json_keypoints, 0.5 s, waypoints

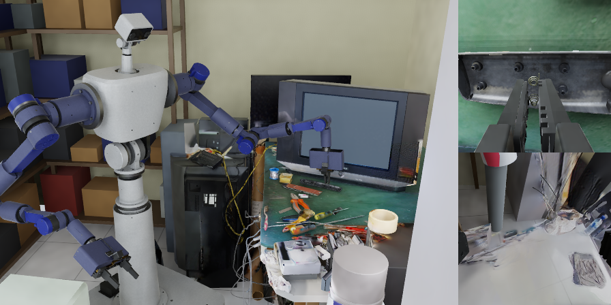R 397 -417 53, 89 3 -46, 16 -95 26, 82. L 564 640 41, 10 1 -99, -98 -14 -10, 6. Base. Camera 1306 -1142 864, -55 76 -34, 81 59 0
{"right": {"points": [290.0, -420.1, 107.8, 388.2, -368.2, 39.6, 404.9, -465.3, 65.9]}, "left": {"points": [551.8, 638.4, 160.4, 551.4, 637.9, 39.6, 577.1, 641.6, 42.4]}, "base": [0.0, 0.0, 0.000]}

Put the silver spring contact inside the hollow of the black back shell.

{"right": {"points": [289.8, -420.1, 107.7, 388.1, -368.3, 39.6, 404.7, -465.4, 66.0]}, "left": {"points": [552.4, 638.7, 149.5, 544.6, 637.2, 28.0, 585.1, 643.0, 32.3]}}
